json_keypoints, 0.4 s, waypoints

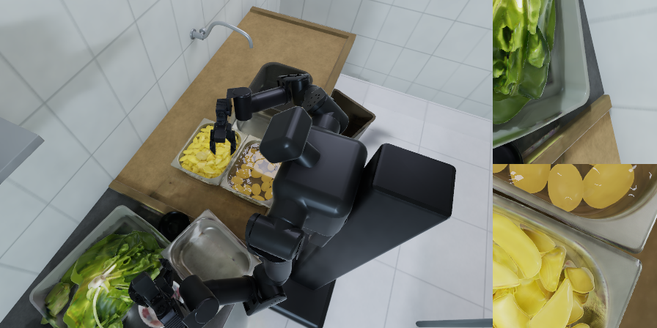R 394 -161 148, -8 26 -96, 92 39 3, 70. L 379 434 242, 76 -32 -57, -39 -92 0, 103. Camera -13 443 1281, 21 -45 -86, -90 -43 0
{"right": {"points": [403.3, -191.4, 263.4, 352.6, -178.5, 146.3, 435.6, -142.9, 149.2]}, "left": {"points": [287.8, 472.3, 310.3, 354.6, 377.0, 242.2, 402.8, 490.1, 242.3]}}

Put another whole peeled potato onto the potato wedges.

{"right": {"points": [276.4, -205.1, 240.2, 230.7, -222.9, 121.5, 289.7, -152.9, 123.6]}}
